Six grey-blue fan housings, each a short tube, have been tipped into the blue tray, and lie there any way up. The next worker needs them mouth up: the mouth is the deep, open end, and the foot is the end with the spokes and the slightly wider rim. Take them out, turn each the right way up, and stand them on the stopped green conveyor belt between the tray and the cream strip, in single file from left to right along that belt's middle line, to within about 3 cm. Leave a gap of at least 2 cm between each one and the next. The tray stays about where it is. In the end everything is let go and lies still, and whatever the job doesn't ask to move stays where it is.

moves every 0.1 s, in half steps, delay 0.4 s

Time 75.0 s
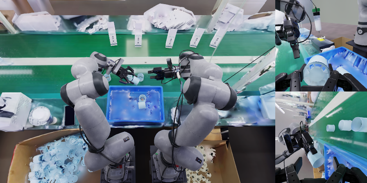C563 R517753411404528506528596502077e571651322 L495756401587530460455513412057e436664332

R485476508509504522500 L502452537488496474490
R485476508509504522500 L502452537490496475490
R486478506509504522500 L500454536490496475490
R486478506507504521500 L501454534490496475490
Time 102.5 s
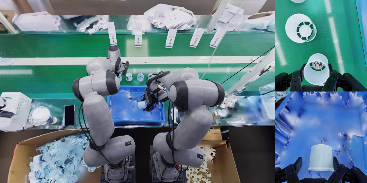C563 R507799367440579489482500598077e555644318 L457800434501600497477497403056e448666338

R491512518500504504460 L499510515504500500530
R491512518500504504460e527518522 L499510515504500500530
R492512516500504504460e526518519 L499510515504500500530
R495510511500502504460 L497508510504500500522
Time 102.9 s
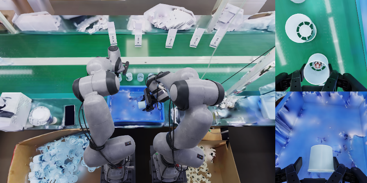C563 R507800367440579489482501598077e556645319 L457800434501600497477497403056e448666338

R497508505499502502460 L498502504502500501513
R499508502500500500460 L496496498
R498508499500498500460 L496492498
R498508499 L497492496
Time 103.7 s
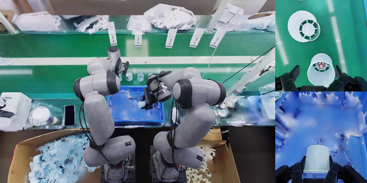C563 R505800369438578490485500599056e559647321 L457802437501600500477500403085e449668339

R501508498 L499494493
R501508498 L499494493
R501508498 L499496493
R501508498 L500496491
R501508498 L500498491
R501508498 L500500491
R501508498 L501500494
R501508498 L500500496
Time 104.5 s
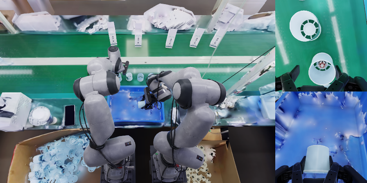C563 R505800370438578490485500599056e559647321 L457801437501600500477500403085e449668339

R501508498
R501508498
R501508498
R501508498
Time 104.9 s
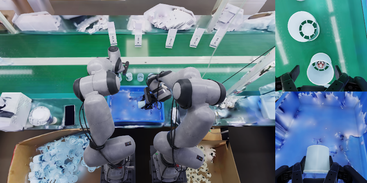C563 R505800370438578490485500599056e559647321 L457801436501600499477499403085e449667338

R501482498 L500474500
R501456498 L500448500
R500420496490500506490 L510416494500500487500
R500386491481500515490 L519394485499502475500
R502370505471500523490 L533388474497504461495
R506370521465500525490 L536390464499506453495
R503386539460500527490 L540398459499506448500
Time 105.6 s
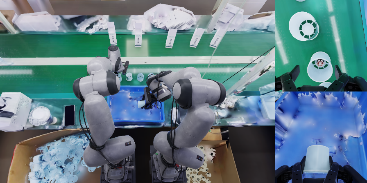C563 R505800370438578491485500599056e559647321 L457799436500600499477499403085e449666338

R497402552457500528490 L544404457500506446500
R491416560456498530490 L549406455501506445500
R485428566454496531490 L552406458502506445500
R483436570453494533490 L553404459504506446500
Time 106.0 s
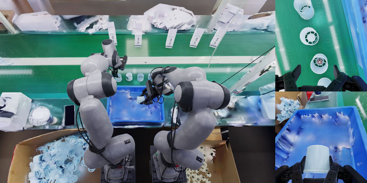C563 R502784374427566483486509599056e560644316 L460782434515599497476501403079e445658330

R484440574450494533490 L552400463504506446500
R483442576450492533490 L549398464506504447500
R484442577451490532490 L548396466506504447500
R484440577451488532490 L545396467506502447500
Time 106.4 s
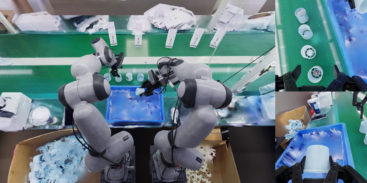C563 R500770384417549474485525596056e565648321 L466769426539592494474505403080e440653323

R484440577452486530490 L544394468508502448500
R481440575455484527490 L540398473509500451500
R476440575458484526490 L537400476510500453500
R479454552471486519490 L524426487510498467500
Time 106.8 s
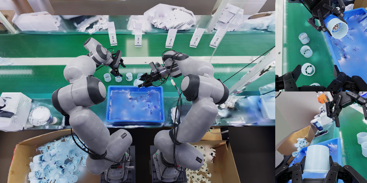C563 R497760397409526467479541589056e572662332 L474756419561579492474510404080e437649316

R484468528481488511490 L511452501508496479500
R488480505487490503490 L502470510508496488500
R491480496491490500490 L499476515508496493500
R492478489493490496490 L498476517508496493500
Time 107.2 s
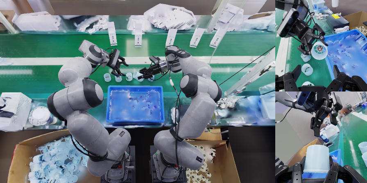C563 R496753407408507461470552580056e576676341 L480744413575565490474515405080e435647312

R491478487495490497490 L497476519508496493500
R491482487495492496490 L494480517507496495500
R495492488497494496490 L494488513506496496500
R500498491 L496492509
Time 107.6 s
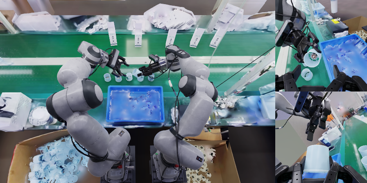C563 R495752413408499460466555576056e576685345 L482741411579560490475517405080e435646310

R505500494 L499498506
R507502495 L502502505
R507504495 L503504504
R504502495 L501504503
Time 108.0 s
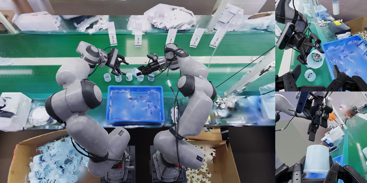C563 R493749412410498457463557573056e574685345 L481738413581558493477520405080e435645309

R503502495 L500504504
R499502493 L500504504
R498504495 L500504504
R496504494 L501504503
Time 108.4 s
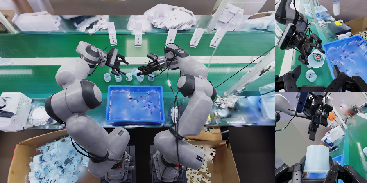C563 R493749412410498456463558573056e574685345 L481738413581558493477521405080e434645309

R498504495 L501504503
R499502497
hold
hold
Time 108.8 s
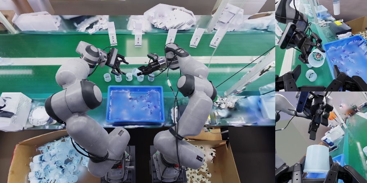C563 R494749411410499456464558573056e574684345 L481738413581558494478521405080e434645309

hold
hold
hold
hold
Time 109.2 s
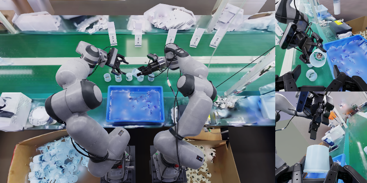C563 R493749411410499456464558573056e574684345 L481738413581558494478522405080e435645309

L514512498
L530522497
L548532497499502502500
L559536498
L558534500
L554532500
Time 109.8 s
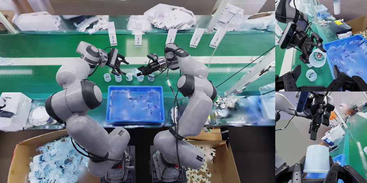C563 R493749411410499456463558573056e574684345 L481738413581558494478521405080e435645309

L542526501
L535522502
L526514502
L521508503
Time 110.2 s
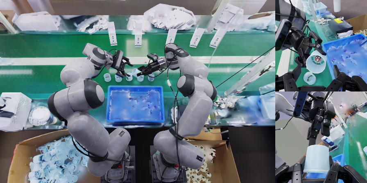C563 R493749411410499456464557573056e574684345 L489744412580560493476521405080e437646311

L516504503
L512500503
L509500504
L509498504
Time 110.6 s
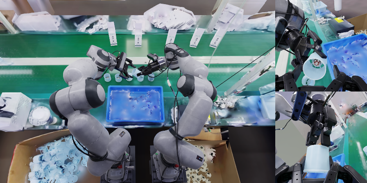C563 R493750411410500456464557573056e574684345 L494748412580560493476520405080e437646312

L509498504500500496460
L509498504500500496460
L507498504501500498460
L505498504501500498460
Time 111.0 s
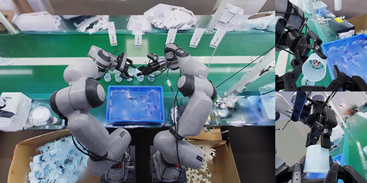C563 R493750411410500456464557573056e574684345 L495748412580560493476520405080e437646313

R498496504 L503498499499502497460
R498496504 L501498498499502497460
R498496504 L501498498499502497460
R496496503 L501498498499502497460
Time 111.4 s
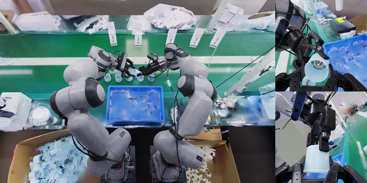C563 R494750411410500456464558573056e574684345 L495748413580560494477520405057e437647313

R496496503
R496496503
R496496503
R496494503 L499498497
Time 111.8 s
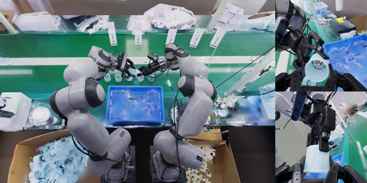C563 R494750411410500456464558573056e574684345 L496748413580559494477521405056e437647313

R496494503499500502523 L499498497
R496494503499500502523 L499498497
R496496503499500502523
R499500502500500500515
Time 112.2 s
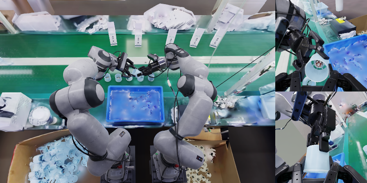C563 R494750411410500456464558573056e574684345 L496748413581559494477521405056e436647313

R504504502498502499507 L495498502
R506506501 L495498502
R506506501 L496498500
R506506501 L496500500
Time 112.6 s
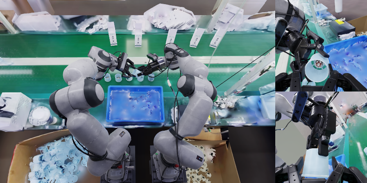C563 R493749411410499456463557574075e574683345 L496748412581558493477521405056e436647314

R504506500 L495500497
R501506498 L496500498
R498504499 L497500496
hold
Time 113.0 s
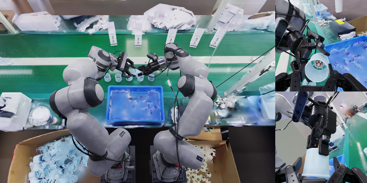C563 R493749411410499456463557574078e574683345 L496748413581558493477521405056e436647314

R509502504 L492496498
R522500511 L485492499
R543500521 L474482498
R563498531 L466476501
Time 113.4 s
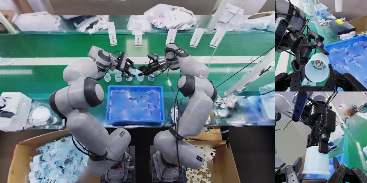C563 R494749411410499457464557574078e574684345 L496748413581558493477521405056e436647314

R575484537 L471480499
R582474538 L480486499
R580458533495494487500 L492494498
R577448525491494473500 L497498496
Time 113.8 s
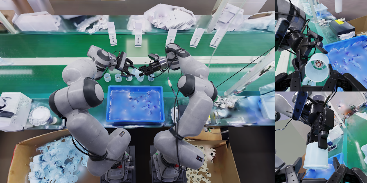C563 R496750412409500458466558574078e575684345 L494747413581558493477521405056e435647313

R556460512494492472500
R564470505493494465500
R577480502491494455500
R563492498491494464500
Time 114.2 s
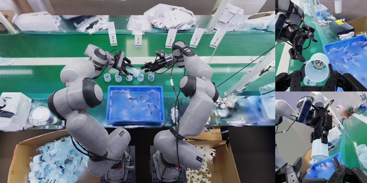C563 R505746417409500460468559574078e577685344 L491745413581558493477521405056e435647312

R576494499491496460500
R583498503488498456500 L502504496
R567502500491498464500 L504504497
R574500503491500460500 L513508506
